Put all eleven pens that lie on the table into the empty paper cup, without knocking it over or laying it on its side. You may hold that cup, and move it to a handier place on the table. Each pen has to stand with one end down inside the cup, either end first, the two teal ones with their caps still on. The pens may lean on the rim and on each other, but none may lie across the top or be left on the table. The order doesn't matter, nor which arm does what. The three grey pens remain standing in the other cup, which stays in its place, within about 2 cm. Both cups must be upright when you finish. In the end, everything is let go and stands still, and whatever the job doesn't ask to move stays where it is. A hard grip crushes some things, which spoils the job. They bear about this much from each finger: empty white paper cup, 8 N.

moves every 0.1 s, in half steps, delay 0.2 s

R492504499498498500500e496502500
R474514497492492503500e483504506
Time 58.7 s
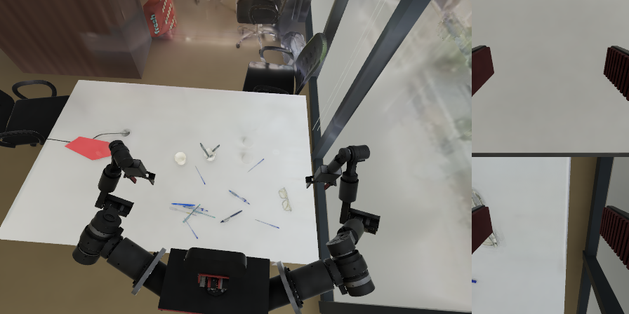C561 R613808373498600500600502491086e634776323 L387808378501600499600498492087e357780341

R445528490487484507500e465508512
R414540481479478508500e445512516
R388546471473470509500e428510521
R371550459471460509500e414508523
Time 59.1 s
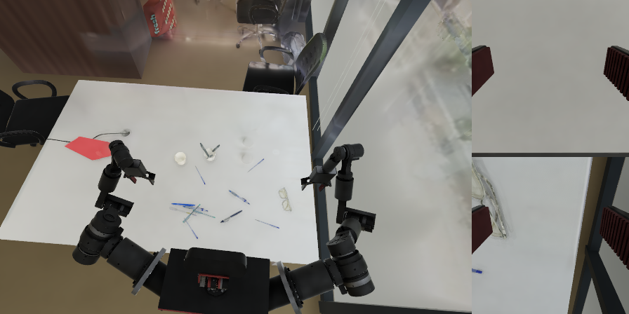C561 R604812370495600492600505499086e629777325 L387808378501600499600498492087e357780341

R360548448468452505500e402504524
R357542436468448501500e392496525
R362534428469444495500e388488522
R373526422473438491500e383480518
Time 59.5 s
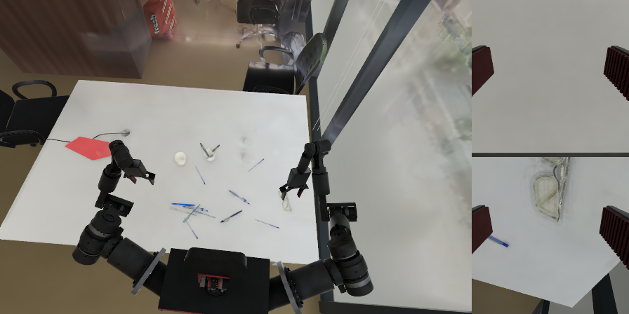C561 R577822361495595468595514527086e611779329 L387808378501600499600498492087e357780341

R394518422478436486500e385476512
R416512430484436480500e386470508
R442506444489438475500e396464503
R460500458495444472500e405462498
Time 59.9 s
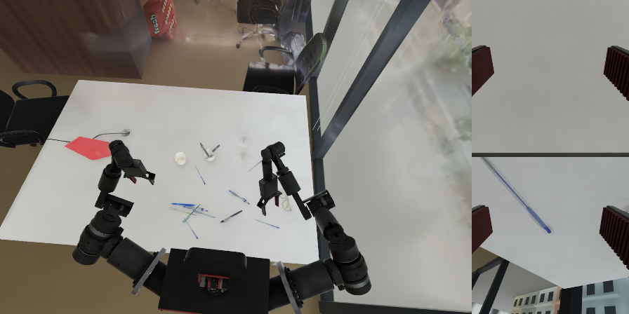C561 R553828344520586454575517564086e587775332 L387808378501600499600498492087e357780341

R475494474501450474500e415462495
R487490489506456475500e429466493
R494488499506466477500e443470492
R498490504506476483500e457476494
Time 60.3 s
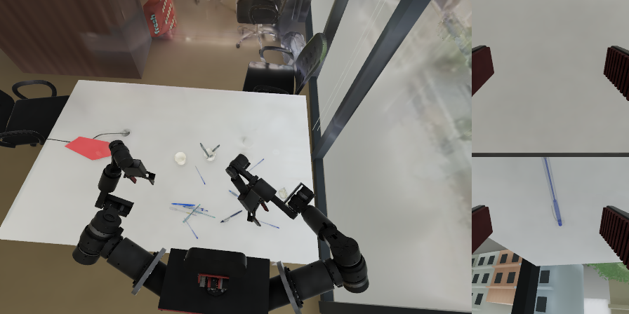C561 R545828336551578465547508588086e569768332 L387808378501600499600498492087e357780341

R499492508505486489500e478486496
R501496506502494496500e490492499
R502498504
R505498506
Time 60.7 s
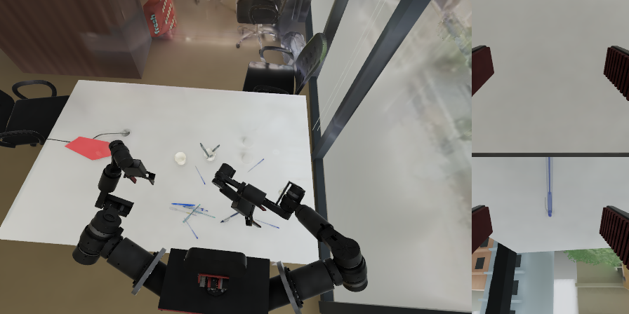C561 R544827335564573475534502594086e561764330 L387808378501600499600498492087e357780341

R503500506
R503500506
hold
R496516504e494500497
R491544509e483500490
R491550507e481500488
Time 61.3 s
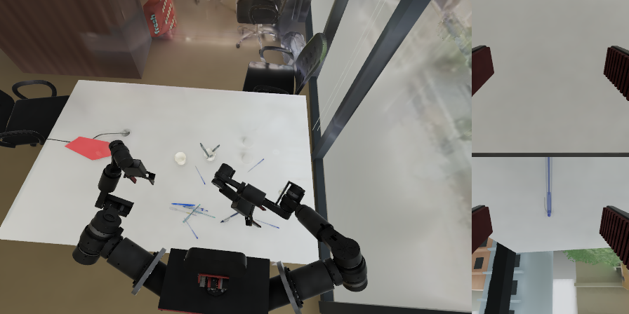C561 R544827336564573476534502594086e560764330 L387808378501600499600498492087e357780341

R496526500e489500493
R498504500
R500500500
hold
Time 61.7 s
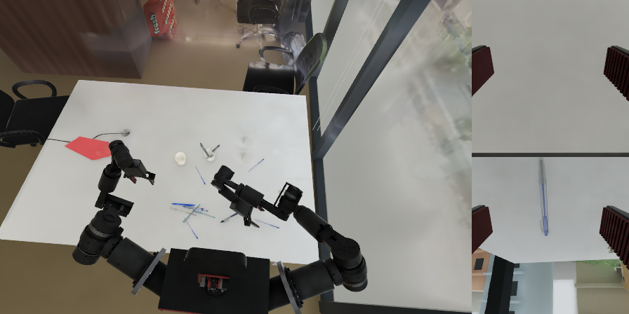C561 R543834337564573476534501594086e558764329 L387808378501600499600498492087e357780341

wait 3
R500500500502500500460
R500500500500500500460
R500500500500500500460
R500500500500500500465
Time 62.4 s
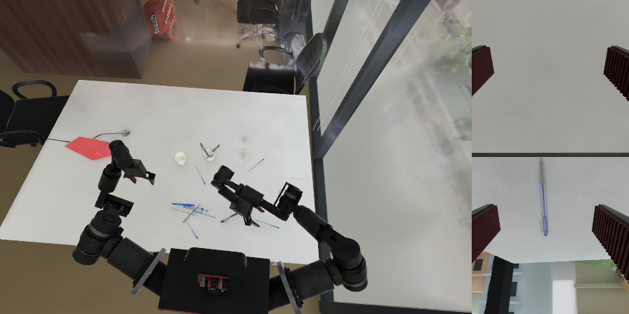C561 R542834337564573477533501594067e558764329 L387808378501600499600498492087e357780341

R500500500500500500484
R500500500500500500495
hold
hold
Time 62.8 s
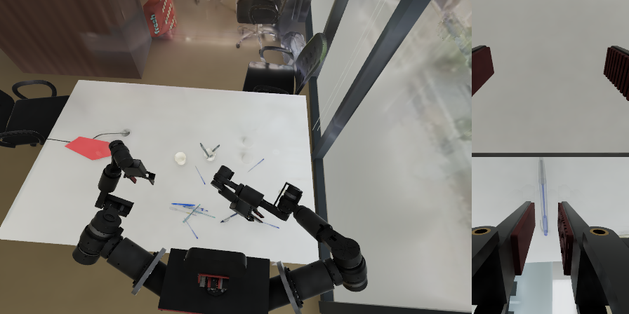C561 R543834337564573476533501594020e558764329 L387808378501600499600498492087e357780341

hold
R498502500
R496502500500498500500
R496502500
R496504498502498498500
R498504498502496498500
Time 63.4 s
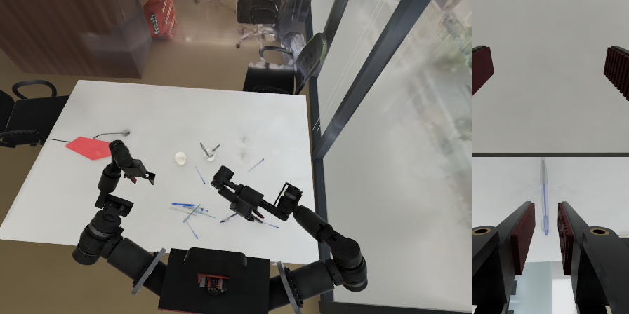C561 R542834337564573476533501594020e558764329 L387808378501600499600498492087e357780341

R496504498e499490506
R496504500e499486508
R498502500500496500500
R498502500
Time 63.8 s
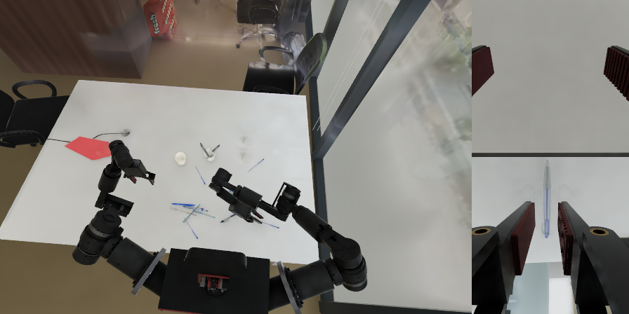C561 R542835336565573478531500595020e557763329 L387808378501600499600498492087e357780341

R498504500
R500504500
R500506500
R500506500
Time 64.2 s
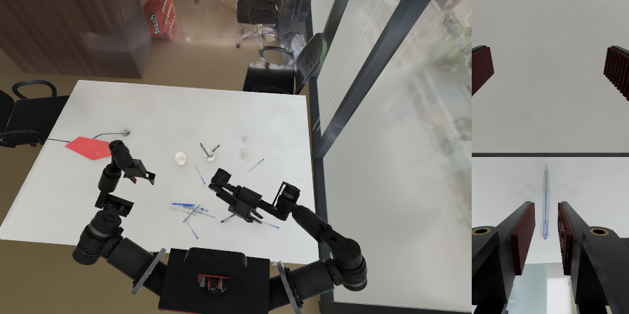C561 R542836337566573479530500595020e557762329 L387808378501600499600498492087e357780341

R500504500e501490506
R500504500e499488508
R500504500
R500506502
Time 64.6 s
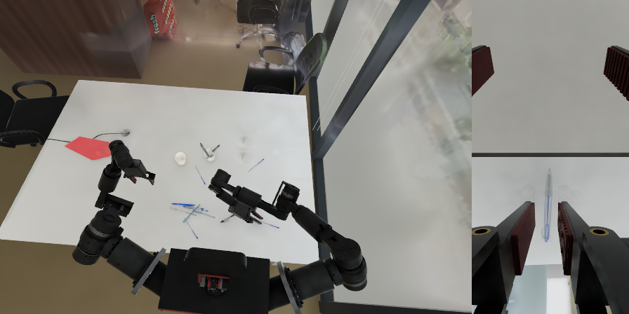C561 R541837336565573479530500595020e556762329 L387808378501600499600498492087e357780341

R498506500
hold
R500502500
R500504500
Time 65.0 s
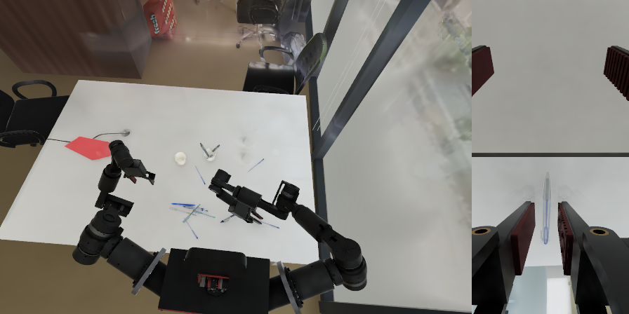C561 R541838336565573479530500595020e556761329 L387808378501600499600498492087e357780341

R500506500
R500506500
R500506502
R500504500
